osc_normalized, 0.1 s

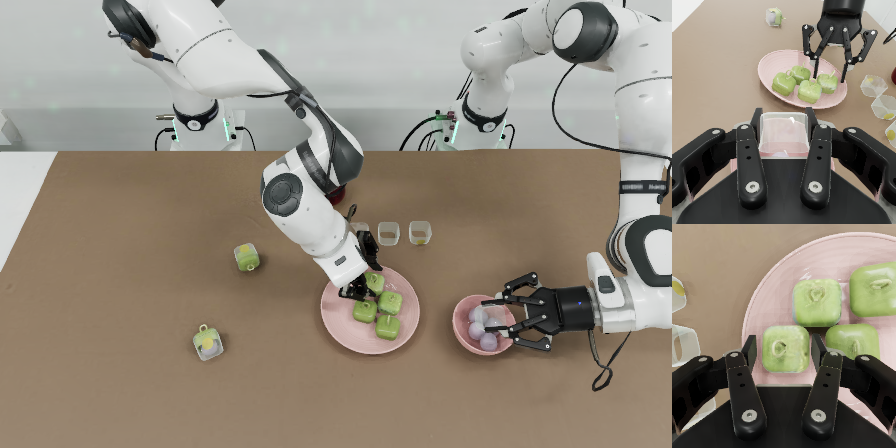R 572 44 43, -5 49 -87, 92 -31 -23, 54. L 688 239 115, -10 -91 -39, -98 2 20, 44. Camera 1042 -65 880, -59 3 -81, 3 100 2

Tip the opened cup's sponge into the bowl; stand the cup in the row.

[-0.005, -0.007, 0.030, 0.000, 0.000, 0.000, -0.24, 0.001, -0.003, 0.001, 0.013, 0.129, 0.056, 0.54]
